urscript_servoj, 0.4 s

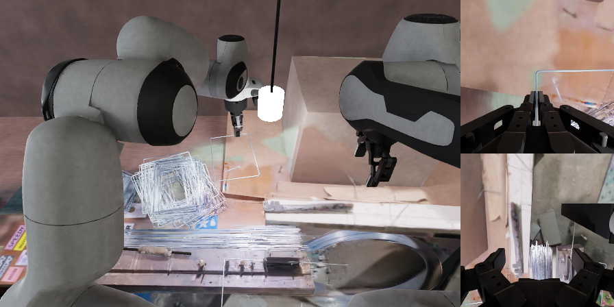R joints -1 -41 0 -153 -1 113 45, 335 -257 313, 3 -2 -100, -100 1 -3, 85. L joints -13 29 -5 -97 2 128 18, 648 40 168, 4 -3 -100, -99 -15 -3, 4. Camera -122 22 792, 73 4 -69, 3 -100 -3
servoj([-0.0139, -0.7240, 0.0070, -2.6677, -0.0145, 1.9734, 0.7932]) # right
rq_move(0) # right
servoj([-0.2347, 0.4976, -0.0826, -1.7004, 0.0276, 2.2410, 0.3055]) # left
rq_move(244) # left

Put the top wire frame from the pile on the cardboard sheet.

servoj([-0.3289, 0.7350, -0.0123, -1.3876, 0.0587, 2.1535, 0.0008]) # left
rq_move(255) # left
